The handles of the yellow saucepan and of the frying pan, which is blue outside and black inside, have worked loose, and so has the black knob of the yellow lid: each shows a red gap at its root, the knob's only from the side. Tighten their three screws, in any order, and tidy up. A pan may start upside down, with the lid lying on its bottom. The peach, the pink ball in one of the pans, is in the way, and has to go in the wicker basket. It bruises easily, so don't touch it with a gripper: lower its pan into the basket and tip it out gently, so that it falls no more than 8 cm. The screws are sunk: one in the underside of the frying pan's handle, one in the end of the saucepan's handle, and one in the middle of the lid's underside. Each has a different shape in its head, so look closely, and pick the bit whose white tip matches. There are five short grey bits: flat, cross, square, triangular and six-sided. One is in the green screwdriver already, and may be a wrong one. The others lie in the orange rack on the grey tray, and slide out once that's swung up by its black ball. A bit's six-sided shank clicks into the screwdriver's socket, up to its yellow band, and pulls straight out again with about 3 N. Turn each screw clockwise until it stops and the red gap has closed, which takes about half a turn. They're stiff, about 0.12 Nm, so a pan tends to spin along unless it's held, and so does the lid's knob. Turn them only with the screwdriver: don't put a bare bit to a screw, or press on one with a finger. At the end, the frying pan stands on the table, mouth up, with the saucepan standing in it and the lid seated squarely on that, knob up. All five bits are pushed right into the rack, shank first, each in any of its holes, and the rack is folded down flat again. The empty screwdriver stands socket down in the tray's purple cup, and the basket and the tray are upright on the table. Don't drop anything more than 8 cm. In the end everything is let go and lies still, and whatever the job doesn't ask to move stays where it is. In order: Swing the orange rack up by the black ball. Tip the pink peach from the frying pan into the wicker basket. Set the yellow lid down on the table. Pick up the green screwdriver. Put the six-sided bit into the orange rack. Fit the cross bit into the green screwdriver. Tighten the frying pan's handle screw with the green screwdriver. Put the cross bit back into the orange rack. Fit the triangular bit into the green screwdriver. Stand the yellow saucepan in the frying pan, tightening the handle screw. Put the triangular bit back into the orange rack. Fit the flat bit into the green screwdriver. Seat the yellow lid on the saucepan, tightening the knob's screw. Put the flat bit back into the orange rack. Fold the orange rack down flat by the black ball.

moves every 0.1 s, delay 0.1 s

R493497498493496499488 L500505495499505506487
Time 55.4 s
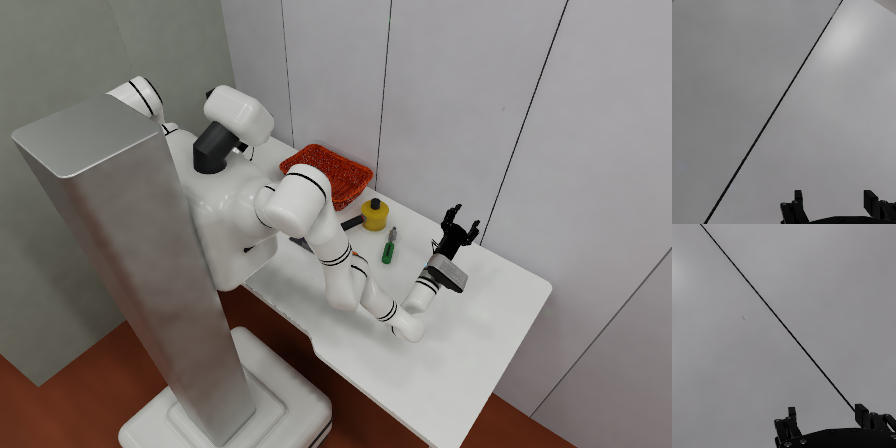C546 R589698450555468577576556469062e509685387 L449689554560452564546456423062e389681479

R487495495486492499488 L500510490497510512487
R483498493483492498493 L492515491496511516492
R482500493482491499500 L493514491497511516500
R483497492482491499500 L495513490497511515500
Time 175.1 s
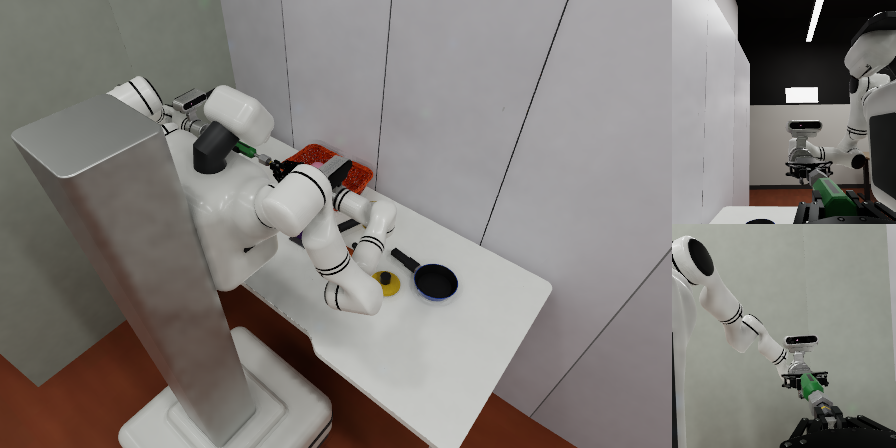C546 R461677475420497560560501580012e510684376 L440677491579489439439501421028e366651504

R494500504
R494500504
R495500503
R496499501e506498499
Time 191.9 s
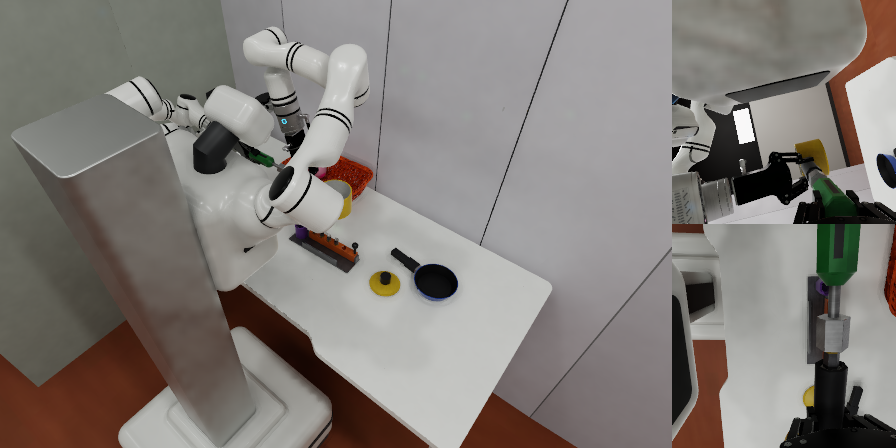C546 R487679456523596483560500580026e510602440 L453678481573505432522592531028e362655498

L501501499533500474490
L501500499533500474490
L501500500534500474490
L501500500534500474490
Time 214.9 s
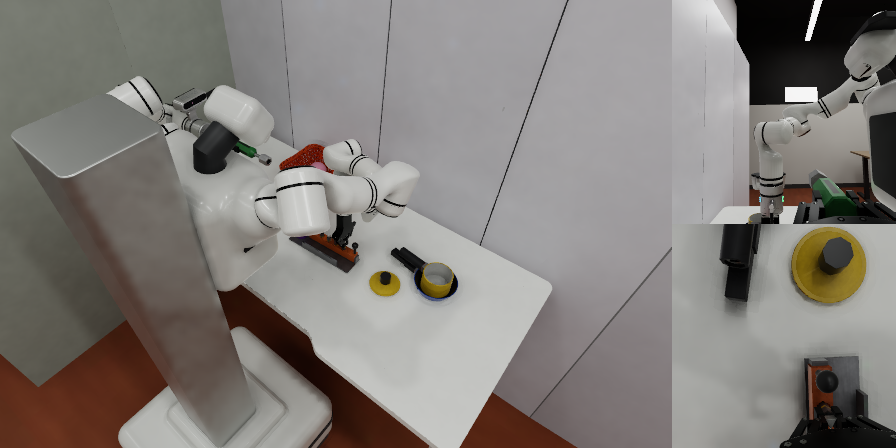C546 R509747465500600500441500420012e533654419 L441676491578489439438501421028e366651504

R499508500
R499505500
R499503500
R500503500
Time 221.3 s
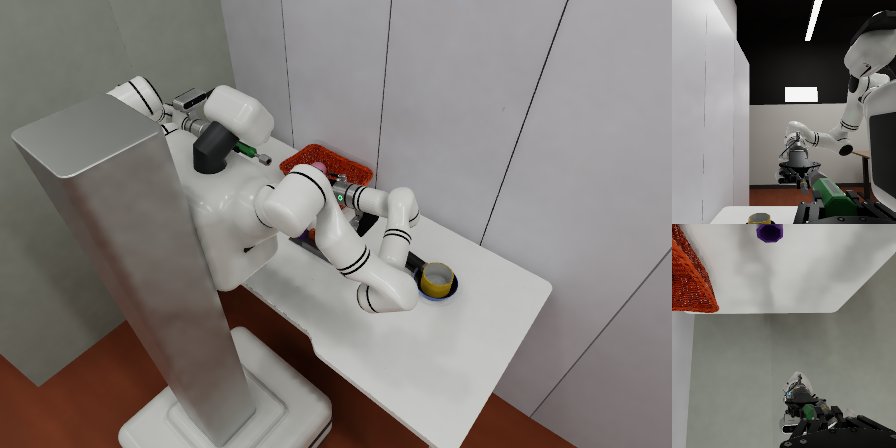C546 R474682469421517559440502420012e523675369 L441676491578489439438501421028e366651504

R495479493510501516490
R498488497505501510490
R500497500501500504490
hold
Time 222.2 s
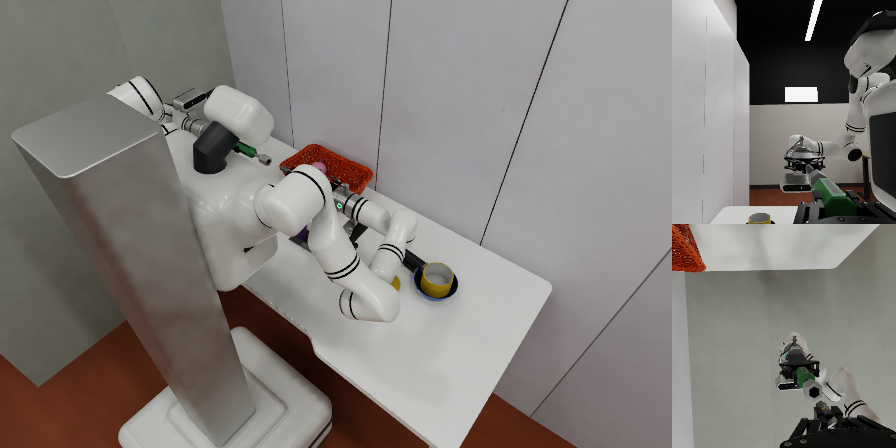C546 R471677468421501561439500421012e516679368 L441676491578489439438501421028e366651504

R478500512
R484501511499502499490
R491501505
R498500501
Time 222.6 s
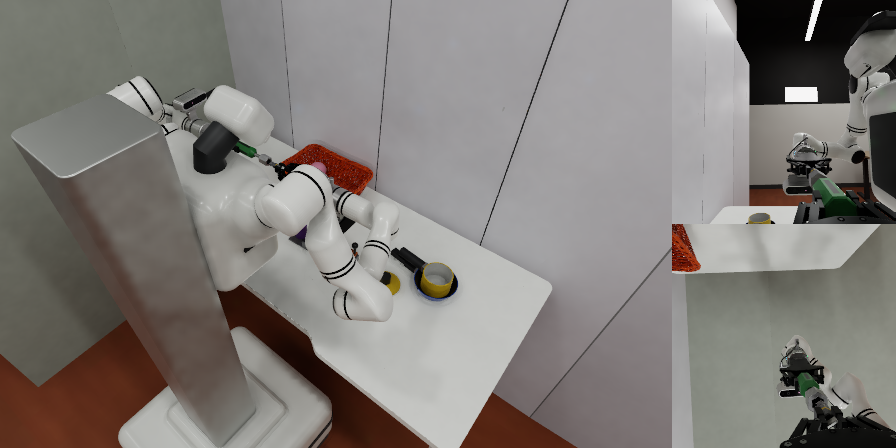C546 R464677472421503562438499421012e514681369 L441676491578489439438501421028e366651504

hold
hold
R496501503
R493501506
R491500507
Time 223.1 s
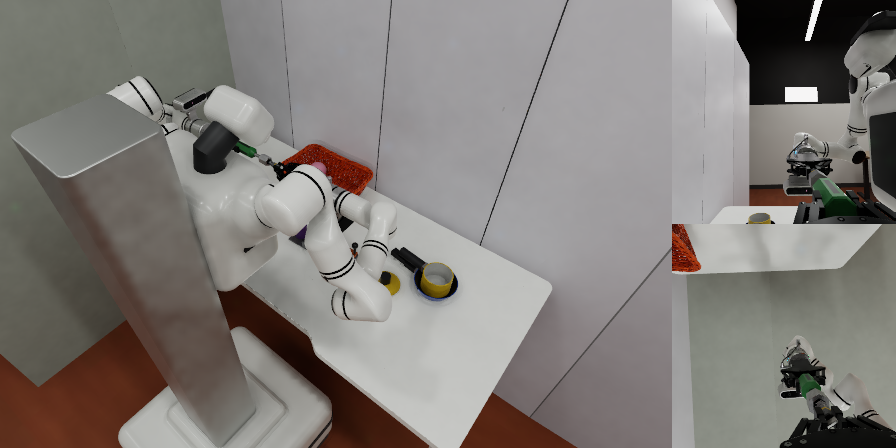C546 R463678473422503562438499422012e513681370 L441676491578490439438501421028e366651504

R493499506
R493500505
R494500505
R494500505
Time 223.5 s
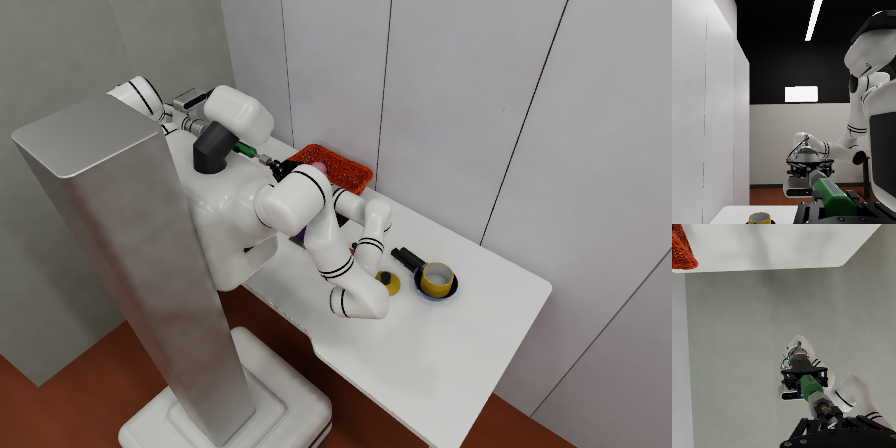C546 R461678476422503562438499422012e512682372 L441677492578490439439501421028e366651504

R493500505
R496500503
R497500501
R497500500
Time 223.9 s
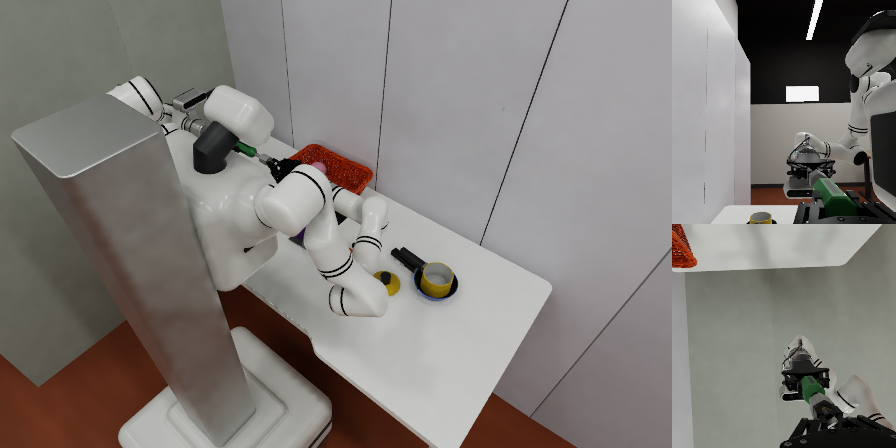C546 R460678477422503562438499422012e512682373 L440677492579490439439501421028e366651504

R498500500
R498500500
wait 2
R499500500500500500529
R499500500500500500529
R499499500500500500523
R500500500500500500505
hold
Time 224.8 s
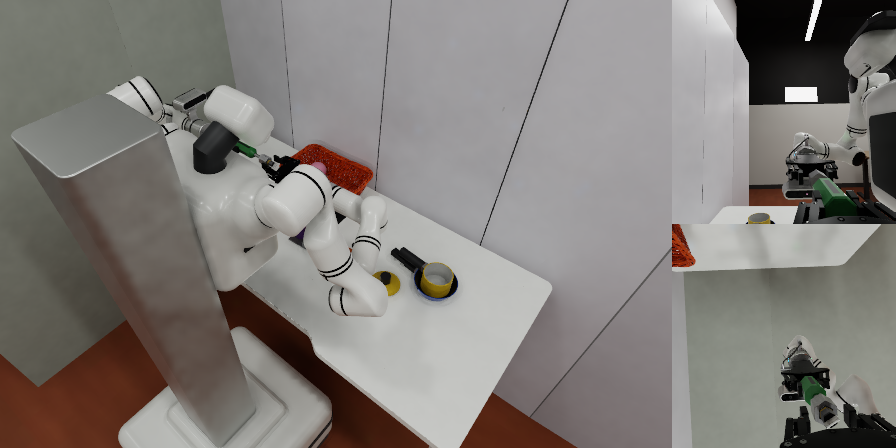C546 R459677477422503562438499422040e512682373 L441677491578489439438501421028e366651504

hold
hold
R512502491500500499511
R524503482499499498511
R532506479498500498506
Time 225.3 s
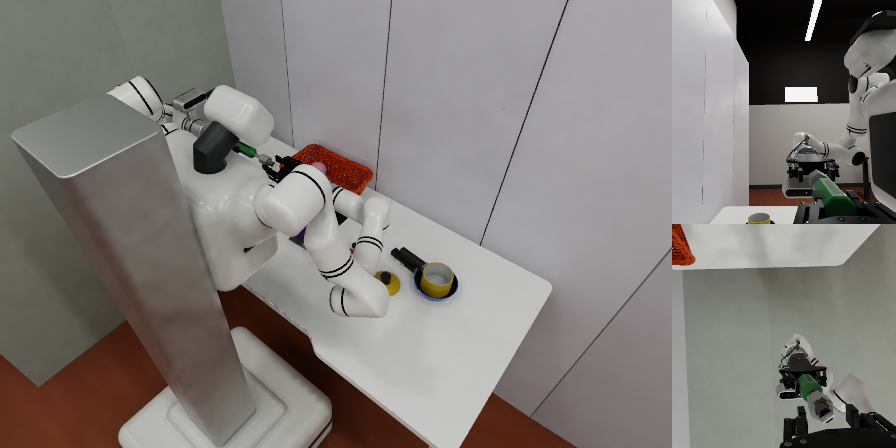C546 R463677474421504562438500421050e514681371 L441676491578489439438501421028e366651504

R529513481496499493500
R528521484493499488500
R522518489494499489500
R522519489493498488500
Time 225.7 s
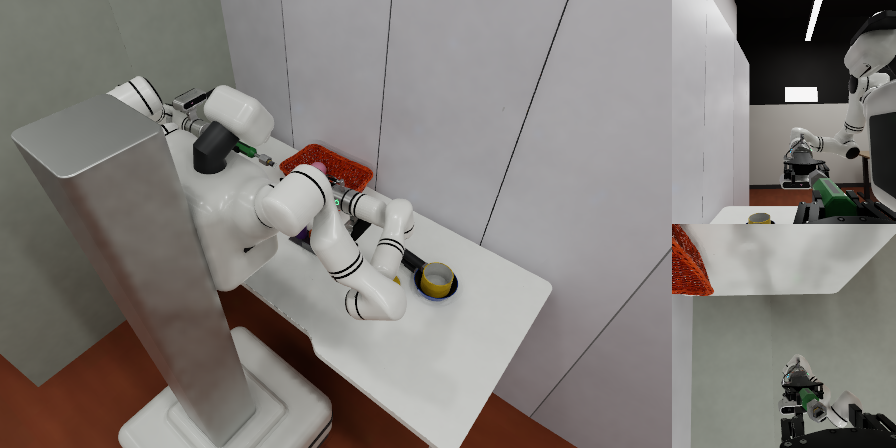C546 R474683467422517560439502421050e522676367 L441677491578489439438501421028e366651504

R525522488492497486500
R520517492494498489500e515490502
R520518491494498489500e513490503
R523521489493498487500
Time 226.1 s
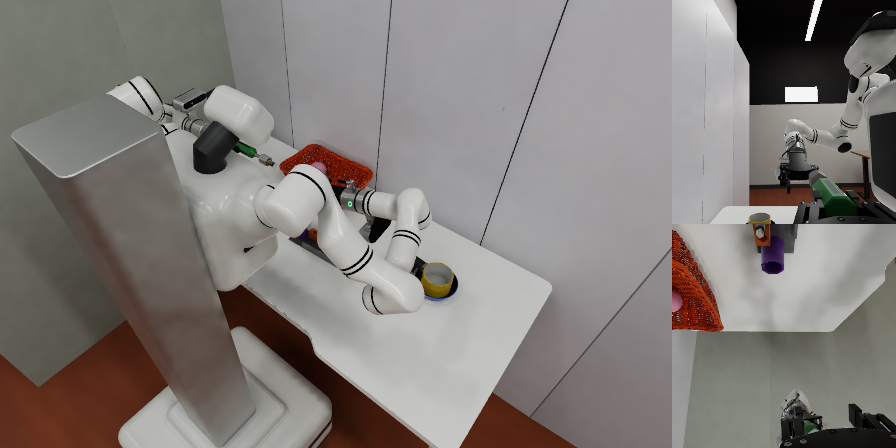C546 R482691463424535555443503418050e529670367 L441677491578490439438501421028e366651504

R521517492494499489500
R521517491494498489500
R525521489492498487500
R521517491494499490500
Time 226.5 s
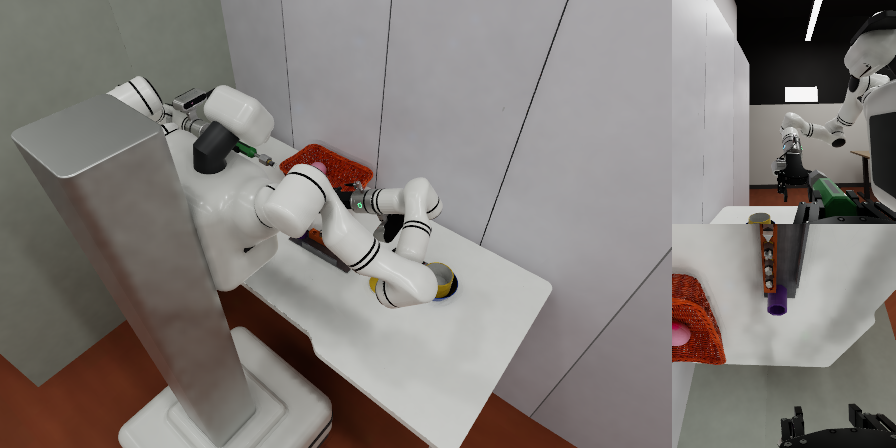C546 R491699459430553548445505416050e535665368 L441677491578490439438501421028e366651504

R520516491494498489500
R525521488492498487500
R521516492494498489500
R521517491494498489500
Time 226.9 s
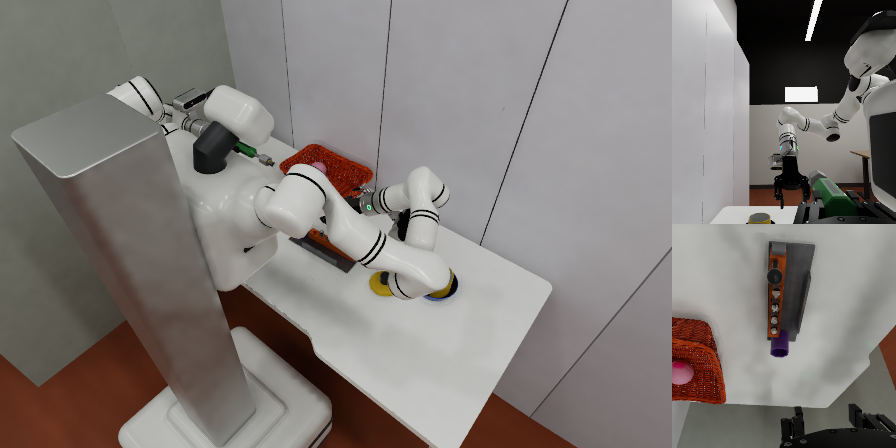C546 R499706455438567541448505414050e539660369 L441677491578490439438501421028e366651504

R525520489493498487500
R521516491494499489500
R521516491494498489500
R525520488492497487500e505494509
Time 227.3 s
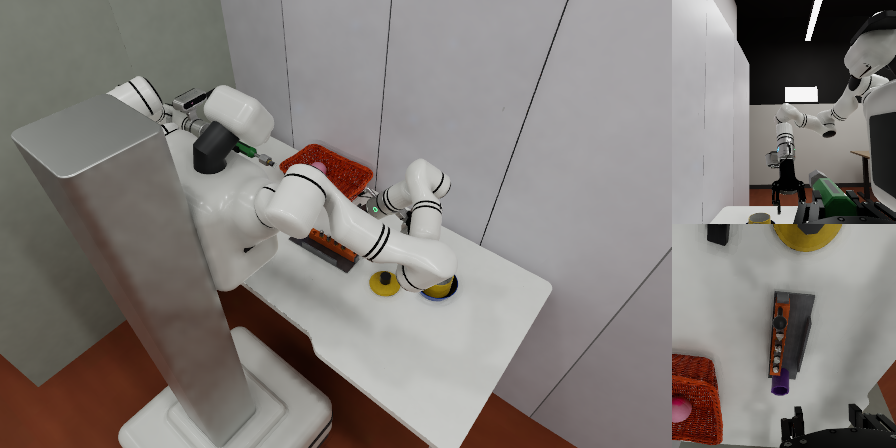C546 R509715450450581531453505412050e543656372 L441677491578490439438501421028e366651504

R521515492494499490500e503497508
R520515492494499490500
R524520489493498487500
R521514492495498489500
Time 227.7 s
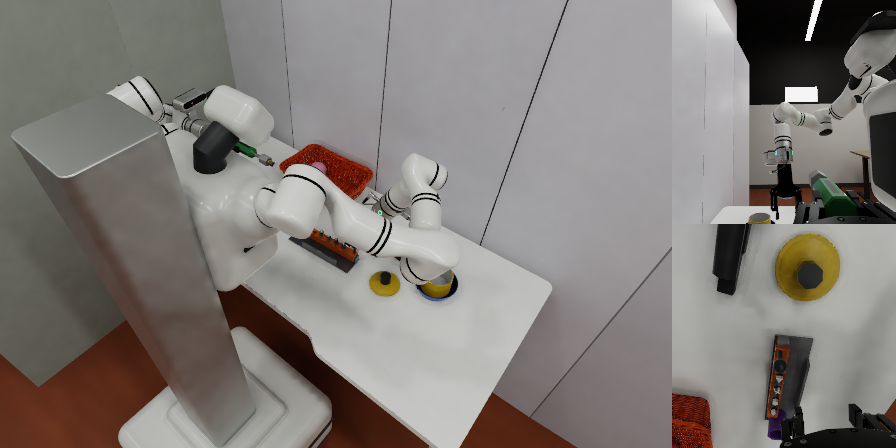C546 R518722447463590522455504411050e544654375 L441677491578490439438501421028e366651504

R520514492494498489500
R525519489492498487500
R520514493495498490500
R520514493495498490500
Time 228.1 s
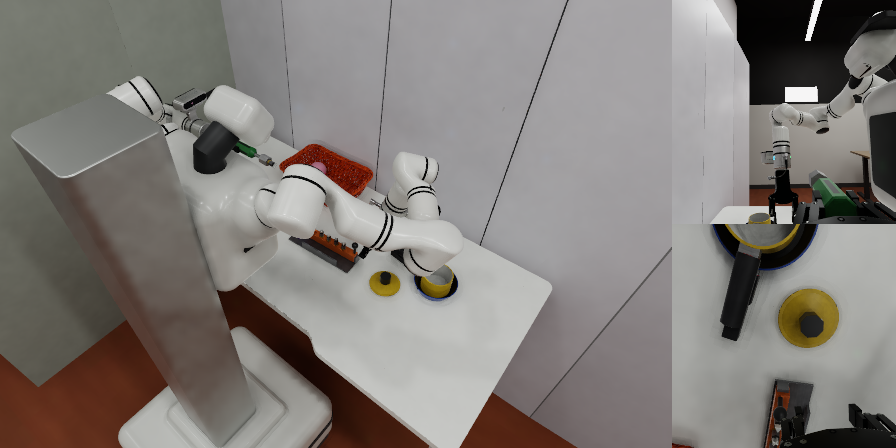C546 R525728443475596514458503409050e546653378 L441677491578490439438501421028e366651504

R521516491494498489500
R519514493495498490500
R511508497497499494500
R509506497497500495500
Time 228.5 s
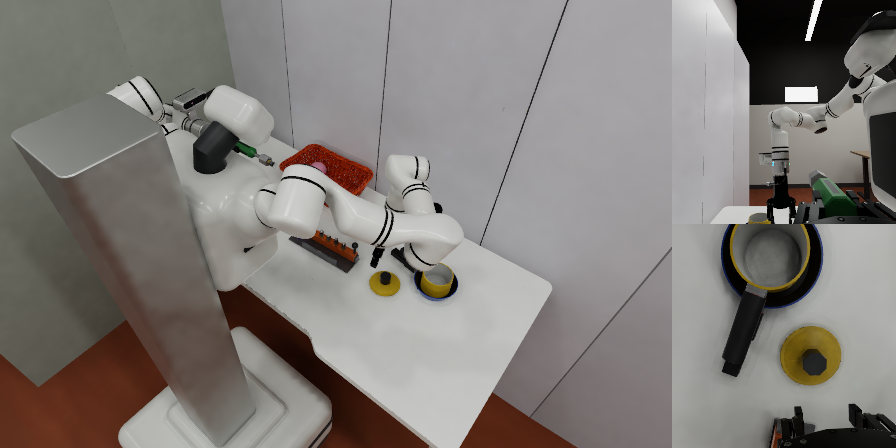C546 R533734440489599506461501408050e546652381 L441677491578490439438501421028e366651504

R510507496497500495500
R510508496498499495500
R508506497498499496500
R506505498498500497500
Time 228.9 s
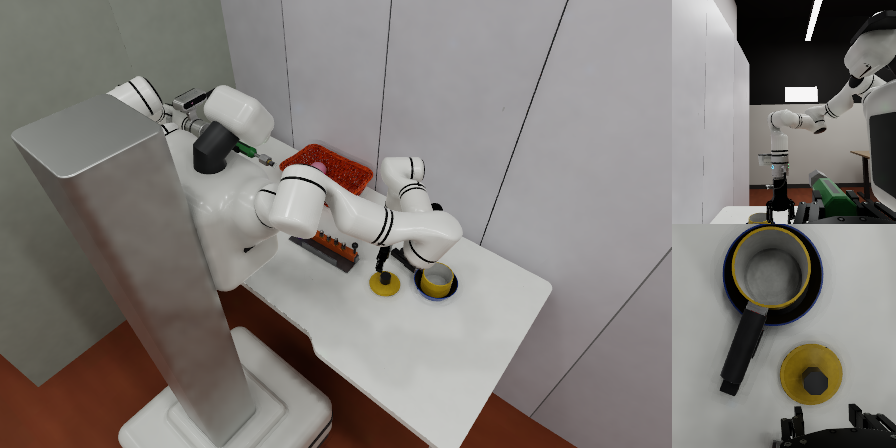C546 R536736438494600503462500408050e546653383 L441677491578490439438501421028e366651504

R506504499498500497500
R505504498498500497500
R505504499499500497500
R505504498499499497500
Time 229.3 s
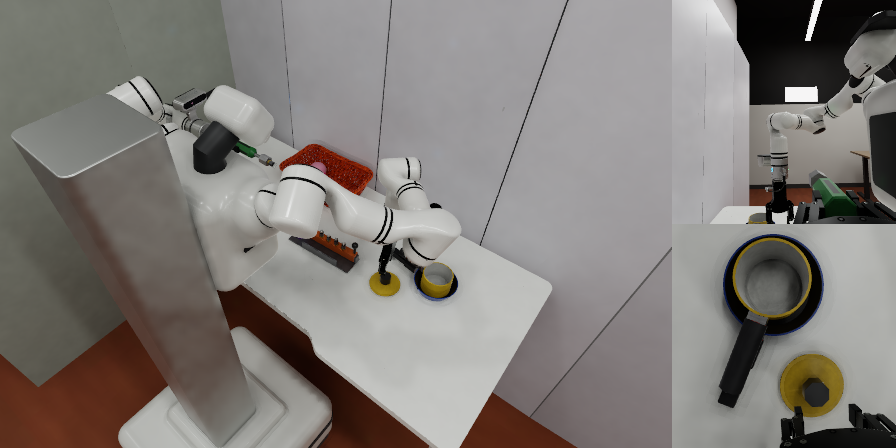C546 R538738437499600500462500408050e546653384 L441677491578490439438501421028e366651504

R503502499
hold
hold
hold
